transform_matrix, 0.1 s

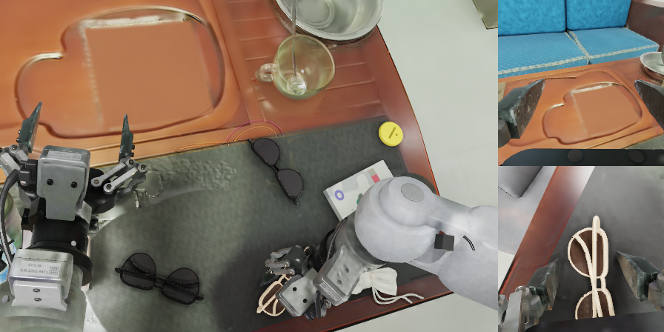R 229 -89 11, -17 18 -97, 71 70 0, 63. L 418 204 274, 95 -15 -26, -15 -99 2, 88. Camera 154 207 857, 31 -29 -91, -10 -96 27
right matrix: -0.678 0.715 -0.172 0.229 0.692 0.699 0.181 -0.089 0.249 0.003 -0.968 0.011; gripper: 0.063
left matrix: 0.260 -0.145 0.955 0.418 -0.014 -0.989 -0.147 0.204 0.966 0.025 -0.259 0.274; gripper: 0.088

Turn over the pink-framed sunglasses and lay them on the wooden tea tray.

right matrix: -0.679 0.715 -0.165 0.229 0.693 0.699 0.177 -0.089 0.242 0.006 -0.970 0.011; gripper: 0.021
